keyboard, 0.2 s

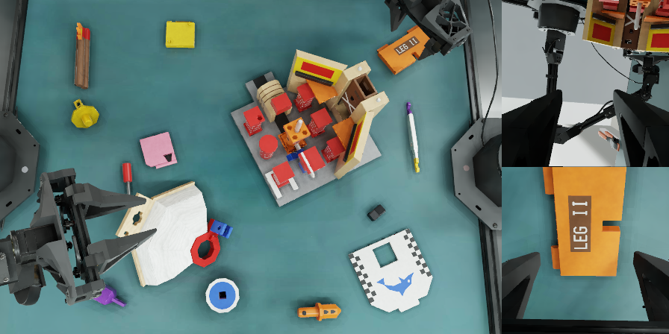R 316 735 399, 5 100 -7, 55 -9 -83, 71. L -126 554 50, 85 46 26, -36 14 92, 37. Camera 784, 3 98 21, 100 -3 0

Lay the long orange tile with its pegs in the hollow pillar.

R> d1 f10 s1
